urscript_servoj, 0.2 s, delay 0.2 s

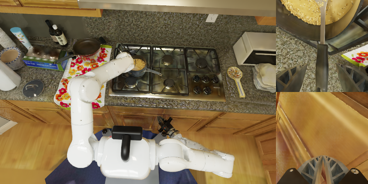R joints 73 16 -141 -103 5 -24 -28, 331 -204 -153, 77 54 -34, 63 -56 54, 0. L joints 140 89 -120 -74 -19 9 -32, 712 73 161, 77 6 -64, -35 87 -34, 50. Camera -86 -45 1087, 46 1 -89, 5 -100 1
servoj([1.2681, 0.2775, -2.4600, -1.7906, 0.0800, -0.4181, -0.4973]) # right
rq_move(255) # right
servoj([2.4366, 1.5499, -2.0959, -1.2854, -0.3382, 0.1534, -0.5539]) # left
rq_move(106) # left

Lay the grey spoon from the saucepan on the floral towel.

servoj([2.4498, 1.5554, -2.0933, -1.2623, -0.3379, 0.1400, -0.5573]) # left
rq_move(255) # left
